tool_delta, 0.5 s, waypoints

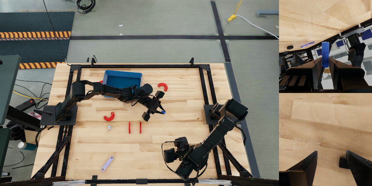R 202 983 77, -28 93 24, 95 24 18, 43. L 142 933 290, 82 43 -38, 53 -32 79, 13. Camera 1036, 1 92 40, 100 -1 0

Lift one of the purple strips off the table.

R478550479482488531499 L486481562513472478487
